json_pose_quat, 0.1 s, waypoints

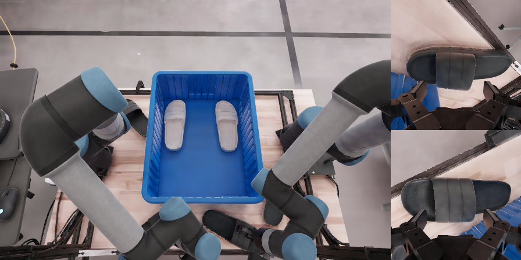R -376 -142 102, 16 25 -96, 50 82 30, 85. L -320 155 93, 26 47 -84, -58 77 26, 85. Camera -362 52 1049, 41 -5 -91, -11 -99 0
{"right": {"position": [-0.376, -0.142, 0.102], "rotation": [0.044, 0.268, 0.952, 0.143], "gripper": 0.085}, "left": {"position": [-0.320, 0.155, 0.093], "rotation": [0.201, -0.271, 0.920, 0.199], "gripper": 0.085}}

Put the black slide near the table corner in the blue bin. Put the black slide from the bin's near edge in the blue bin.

{"right": {"position": [-0.377, -0.138, 0.088], "rotation": [0.038, 0.263, 0.953, 0.143]}, "left": {"position": [-0.313, 0.161, 0.082], "rotation": [0.207, -0.265, 0.921, 0.198]}}
